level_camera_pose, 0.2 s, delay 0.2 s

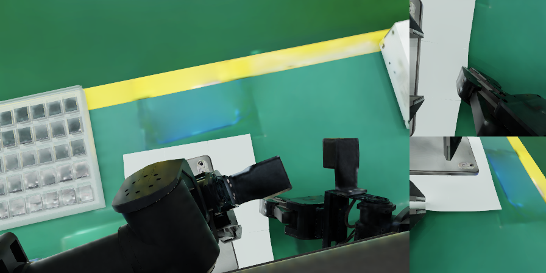R 109 878 105, -57 78 28, 82 55 14, 9. L 34 858 100, 28 96 9, 31 0 -95, 70. Camera 907, 0 97 25, 100 0 0
R527719276443578528582555514009 L508714275528596509531500405070

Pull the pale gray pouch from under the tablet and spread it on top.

R530720277442576528581557514000 L513717277525596508528500404070
